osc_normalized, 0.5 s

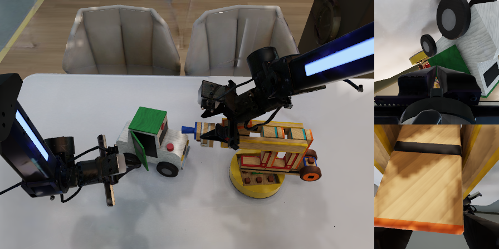R 410 -62 208, 20 69 -69, -98 20 -9, 56. L 395 114 92, 29 -89 -35, 88 10 46, 0. Camera 5 27 702, 64 -7 -76, -11 -99 0

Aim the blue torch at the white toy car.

[0.022, 0.059, -0.060, 0.002, 0.004, 0.001, -0.31, 0.000, 0.000, 0.000, 0.000, 0.000, 0.000, 1.00]
